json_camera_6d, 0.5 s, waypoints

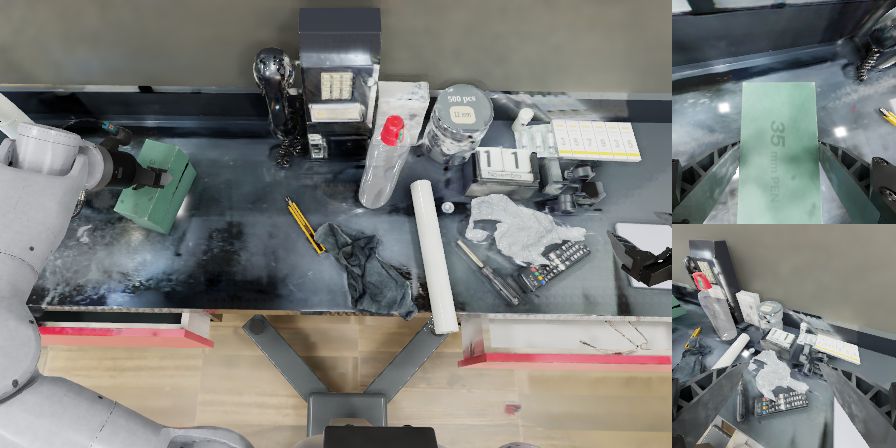R 453 3 678, -29 -53 79, 93 -34 11, 82. L -366 -94 901, 22 -2 98, 95 24 -21, 74. Camera 899, 0 -35 -94
{"right": {"position": [0.453, 0.003, 0.678], "rotation": [-0.209, -0.775, -0.596, 0.934, -0.339, 0.114], "gripper": 0.082}, "left": {"position": [-0.366, -0.094, 0.901], "rotation": [0.233, -0.970, -0.074, 0.947, 0.244, -0.208], "gripper": 0.074}}

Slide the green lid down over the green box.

{"right": {"position": [0.453, 0.003, 0.678], "rotation": [-0.209, -0.775, -0.596, 0.934, -0.339, 0.114], "gripper": 0.082}, "left": {"position": [-0.360, -0.092, 0.911], "rotation": [0.245, -0.967, -0.070, 0.950, 0.254, -0.180], "gripper": 0.060}}
